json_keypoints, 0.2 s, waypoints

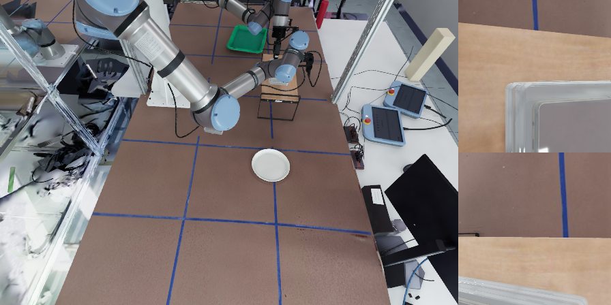R 650 -59 198, 3 43 -90, -5 -90 -44, 50. L 602 82 196, -2 -44 -90, -4 -90 44, 49. Camera 418 -1109 991, -3 56 -83, 100 7 1
{"right": {"points": [646.7, -111.3, 306.5, 651.7, -27.7, 213.7, 648.3, -90.7, 183.2]}, "left": {"points": [604.7, 134.8, 303.8, 601.0, 50.8, 211.5, 603.7, 113.0, 180.9]}}

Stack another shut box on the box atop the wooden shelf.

{"right": {"points": [644.2, -115.2, 305.7, 649.0, -32.8, 211.9, 645.7, -95.5, 182.4]}, "left": {"points": [601.6, 138.6, 304.7, 598.3, 56.9, 210.4, 601.1, 119.0, 181.4]}}
